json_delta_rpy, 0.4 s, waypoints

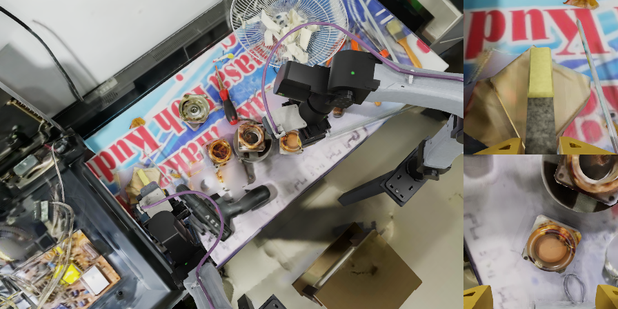R 289 -81 185, 7 21 -98, 94 -34 0, 50. L 415 262 77, 85 -12 -51, -13 -99 2, 15. Camera 198 212 958, 18 -18 -97, -68 -73 1

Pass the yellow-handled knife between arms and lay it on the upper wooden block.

{"right": {"position": {"x": 0.7, "y": -0.4, "z": 0.1}, "rotation": {"roll": 0.0, "pitch": -0.2, "yaw": -0.1}}, "left": {"position": {"x": 10.6, "y": 3.9, "z": 6.3}, "rotation": {"roll": 0.5, "pitch": -2.7, "yaw": 1.5}, "grip": 0.00}}
